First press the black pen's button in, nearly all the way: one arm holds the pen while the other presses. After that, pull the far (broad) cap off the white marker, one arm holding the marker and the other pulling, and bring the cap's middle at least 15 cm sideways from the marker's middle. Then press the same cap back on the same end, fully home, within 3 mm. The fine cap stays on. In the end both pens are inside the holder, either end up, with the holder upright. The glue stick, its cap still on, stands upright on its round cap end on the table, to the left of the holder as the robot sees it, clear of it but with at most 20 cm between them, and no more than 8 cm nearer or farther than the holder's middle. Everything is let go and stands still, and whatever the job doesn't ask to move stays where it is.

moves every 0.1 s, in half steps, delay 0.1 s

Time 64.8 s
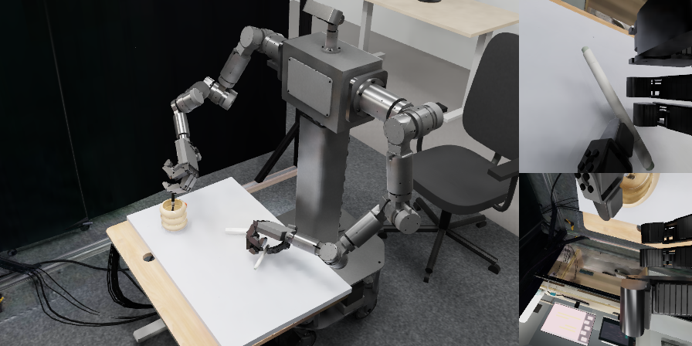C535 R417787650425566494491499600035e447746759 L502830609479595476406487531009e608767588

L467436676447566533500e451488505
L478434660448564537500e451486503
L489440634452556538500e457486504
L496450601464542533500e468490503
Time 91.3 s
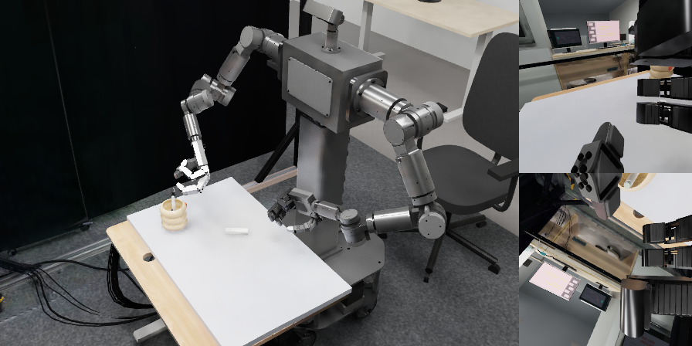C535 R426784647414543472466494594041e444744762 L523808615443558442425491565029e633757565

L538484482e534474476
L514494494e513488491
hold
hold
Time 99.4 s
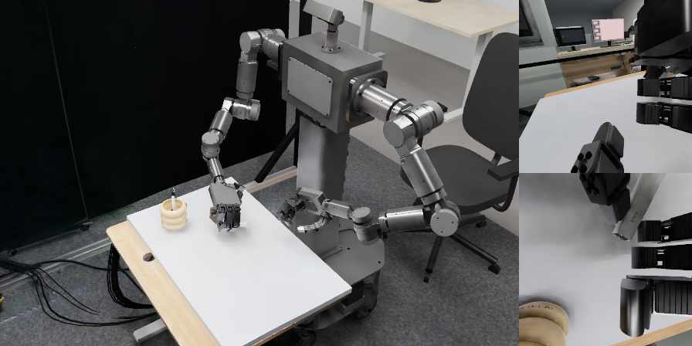C535 R469830642488599504515498599017e471763751 L530806611445559441423492564029e640752560

R487486496491488533500
R487484496490490535500
R487484496490490535500
R485484496490488535500
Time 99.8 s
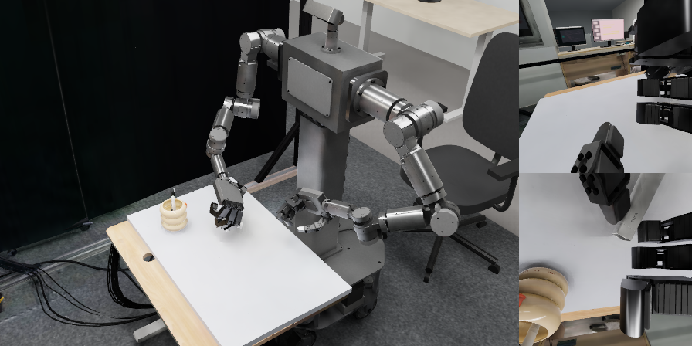C535 R466827641463593495506508599017e471764754 L530806611445559441423492564029e640752560

R485484496488488534500
R487484496489488532500
R488486497491490533500
R487486496490490535500
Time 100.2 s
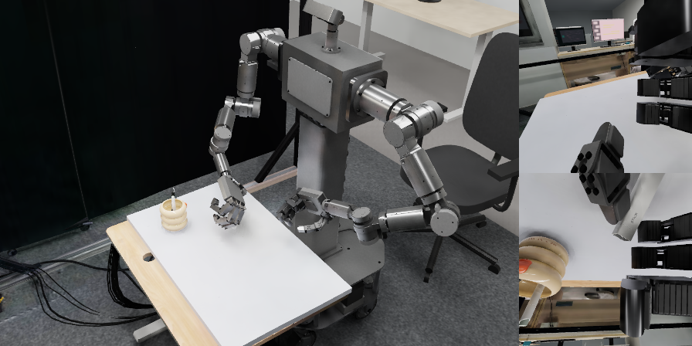C535 R462823640442579483494516598017e472764757 L530806611445559441423492564029e640752560

R487486496490488535500
R487486496491488533500
R487484496491490533500
R487484496491490533500
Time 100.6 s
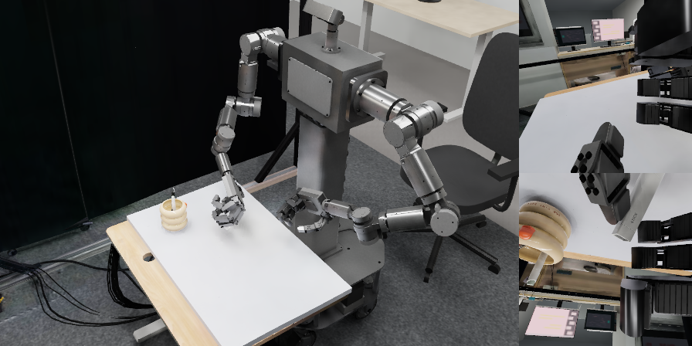C535 R459820638425560472481521596017e473765759 L530806611445559441423492564029e640752560

R487486496491488533500
R487486496491488533500
R487486496491490533500
R487486496489490532500
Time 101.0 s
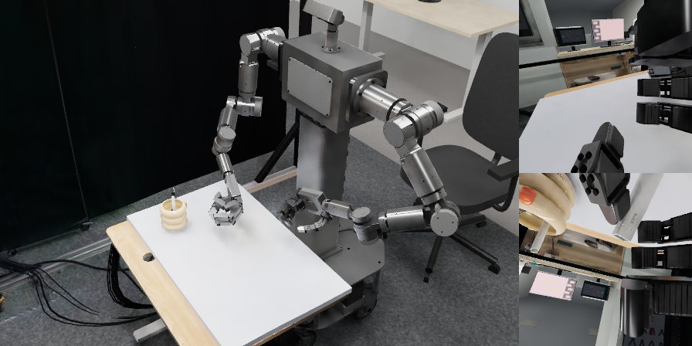C535 R456816637415536462468521592017e474765760 L530806611445559441423492564029e640752560

R487486496489490532500
R487486494491490531500
R487486494491488533500
R487486494491488533500
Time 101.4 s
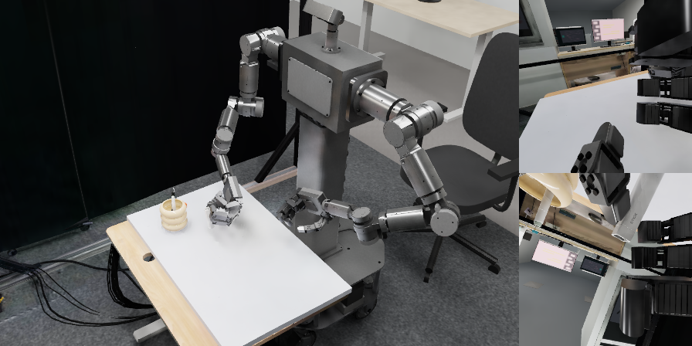C535 R453813637412510453455518587017e475766760 L530806611445559441423492564029e640752560

R492492498495496517500
hold
hold
hold
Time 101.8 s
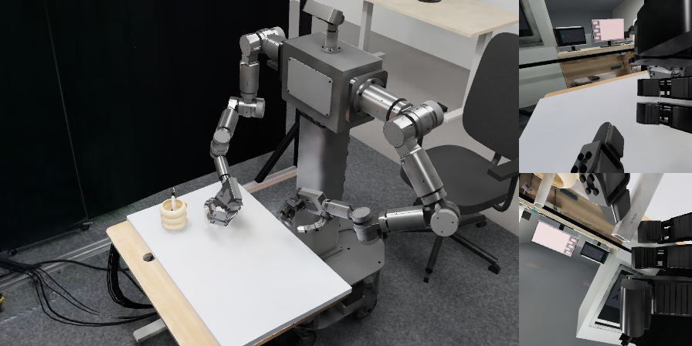C535 R451811636414499450450515585017e476766759 L530806611445559441423492564029e640752560

R494508498e498498493
R480522496501500502500e496496478
R467534493504500501500e496494463
R466536488e495490453
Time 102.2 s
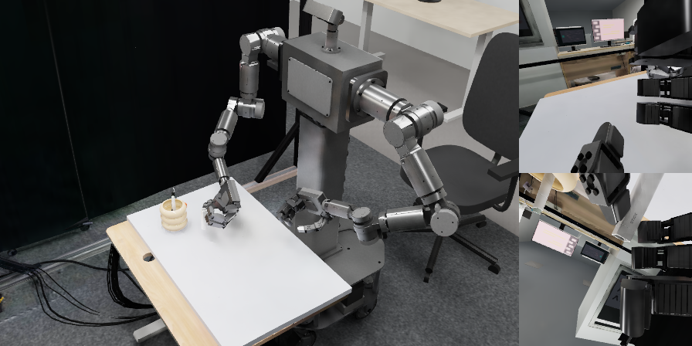C535 R448815636414498450450514585017e476766757 L530806611445559441423492564029e640752560

R473530486e495488451
R483520487497500495500e496488457
R494508490495500495500e497492472
R499502496e499496489
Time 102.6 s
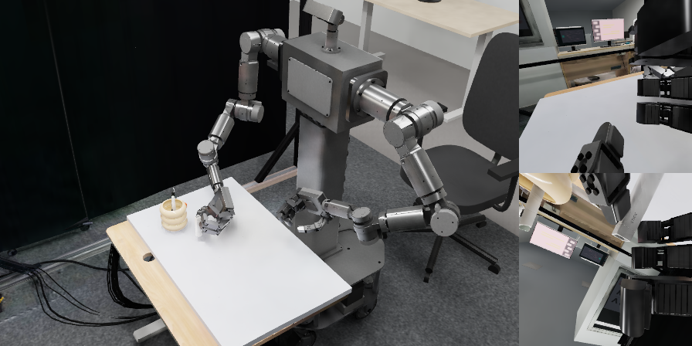C535 R444821634414499449450514585017e475764748 L530806611445559441423492564029e640752560

hold
hold
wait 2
R500502500
R498504499
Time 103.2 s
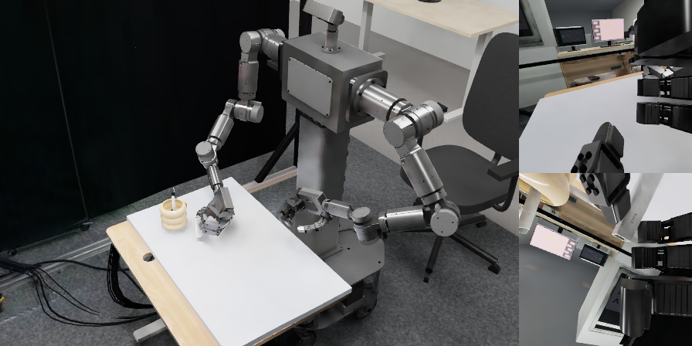C535 R444821633414500449450516585017e475763747 L530806611445559441423492564029e640752560

R500504500
hold
R500504500
R498504499
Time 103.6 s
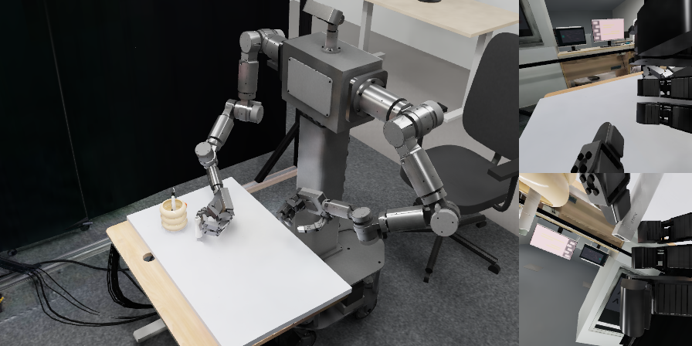C535 R443822633414499449450515585017e475763746 L530806611445559441423492564029e640752560

R498504499
hold
R500504500
R500504500
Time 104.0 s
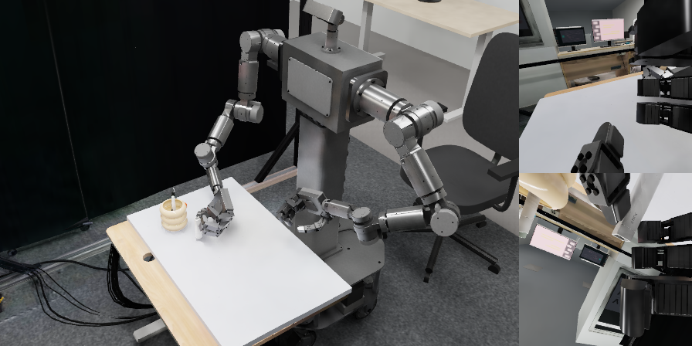C535 R443822633414500449450515585017e475763745 L530806611445559441423492564029e640752560

R500504500
hold
R500504500
R501504498
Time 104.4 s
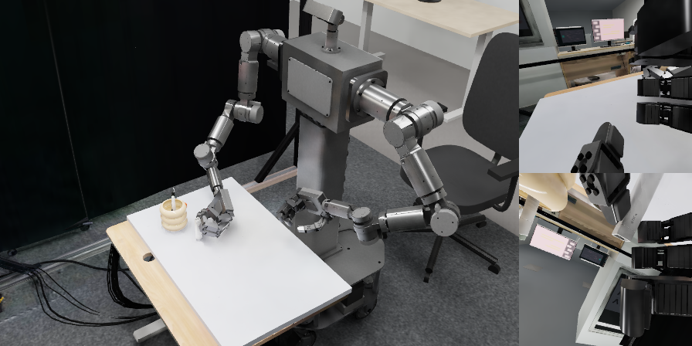C535 R443823633414500449450515585017e475763744 L530806611445559441423492564029e640752560

R501504498
hold
R500504500
R502504501
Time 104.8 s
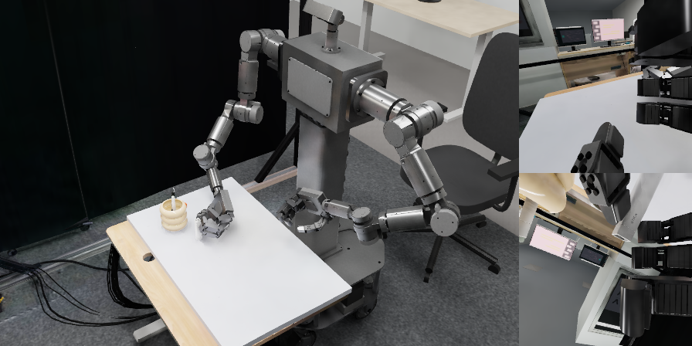C535 R443824633414500449450515585017e475762743 L530806611445559441423492564029e640752560

R502504501
hold
R500504500
R500504500
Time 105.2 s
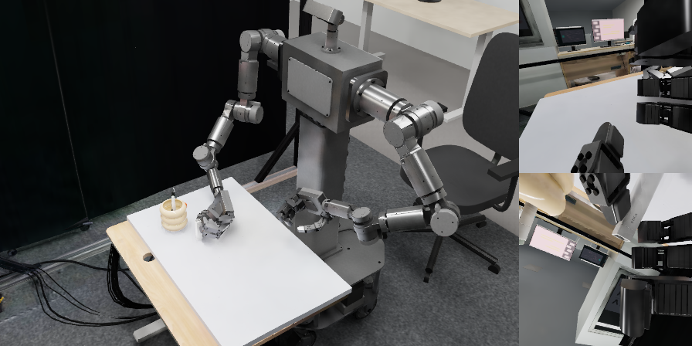C535 R444825633414500449450515585017e475762742 L530806611445559441423492564029e640752560

R500504500
hold
R500504500
R500506500
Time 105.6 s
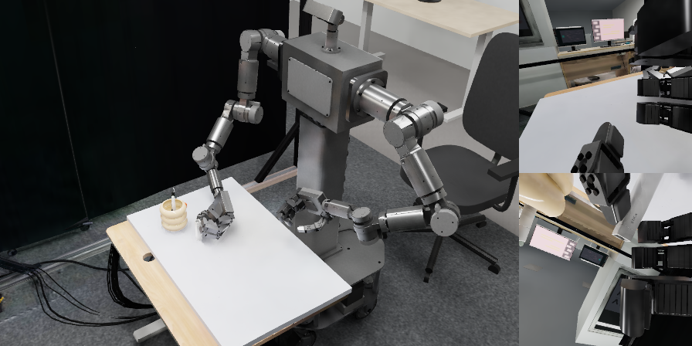C535 R443825633414499449450515585017e475761741 L530806611445559441423492564029e640752560

R500500500
R500500500
hold
hold
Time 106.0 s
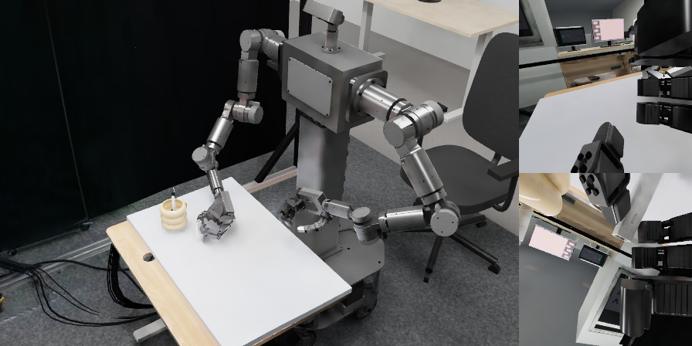C535 R444825633414499449449516585017e475761740 L530806611445559441423492564029e640752560

R500500500500500500532
R500500500500500500532
R500500500500500500515
hold
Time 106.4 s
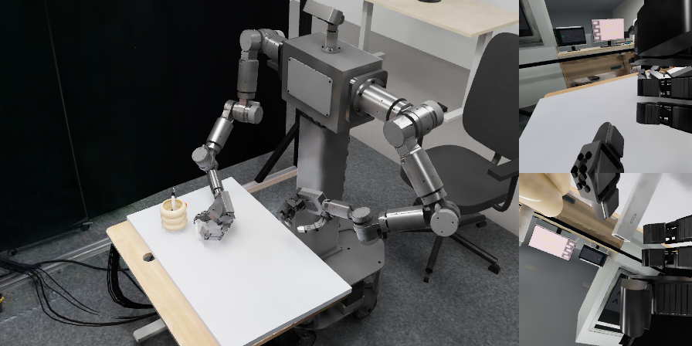C535 R444825633414499449449516585043e475761741 L530806611445559441423492564029e640752560

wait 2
R519476514
R527470516
R547458526
R555438534
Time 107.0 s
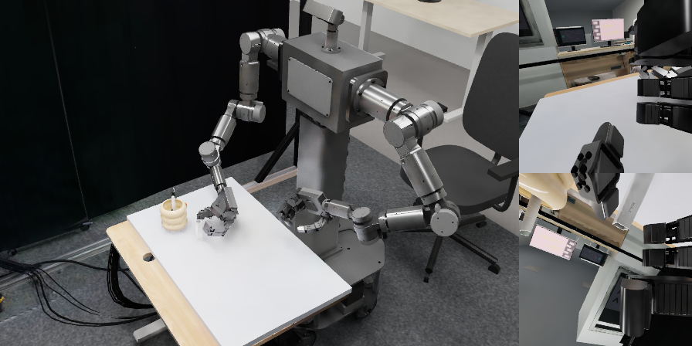C535 R448820635414500450450517585044e476765751 L530806611445559441423492564029e640752560

R566420539
R537454525
R508486508498498506500
hold
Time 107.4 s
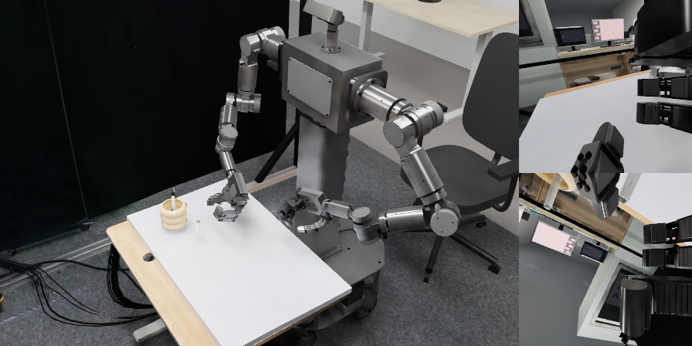C535 R457809641414499449449516585044e472765767 L530806611445559441423492564029e640752560

hold
hold
hold
hold
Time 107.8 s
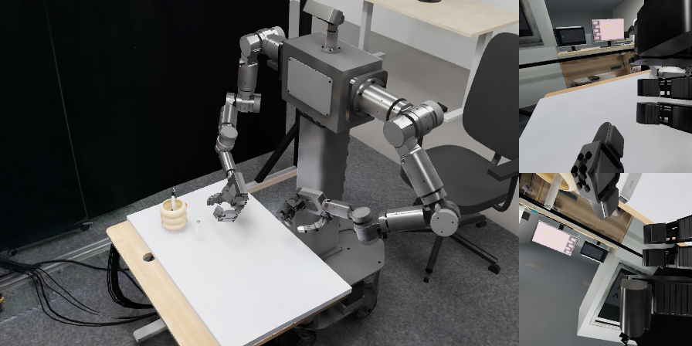C535 R457809641414499449449516585044e472765767 L530806611445559441423492564029e640752560

hold
hold
hold
hold
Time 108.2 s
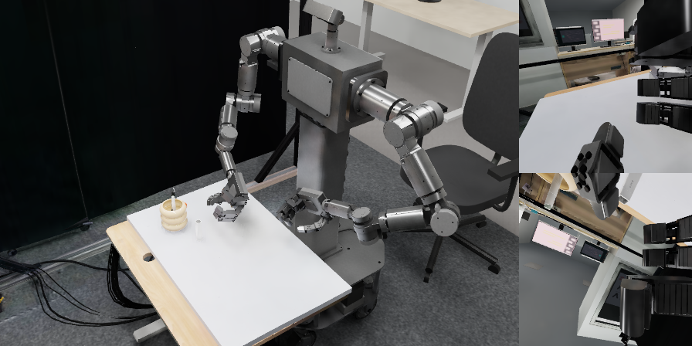C535 R457809641414499449449516585044e472765767 L530806611445559441423492564029e640752560

hold
hold
hold
hold
